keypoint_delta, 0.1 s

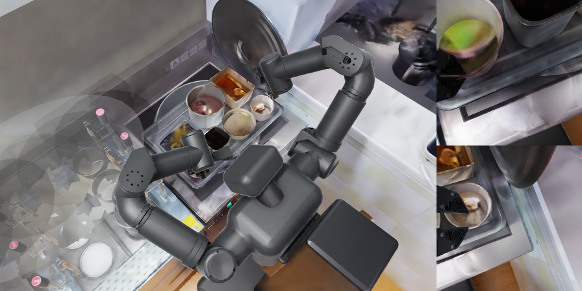R 237 1063 851, 22 95 24, 43 13 -89, 20. L -75 1201 545, -3 98 20, 36 20 -91, 3. Camera 1331, 0 87 49, 100 0 0

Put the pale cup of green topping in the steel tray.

R500500500498499504502500496 L501506500499498504503500495
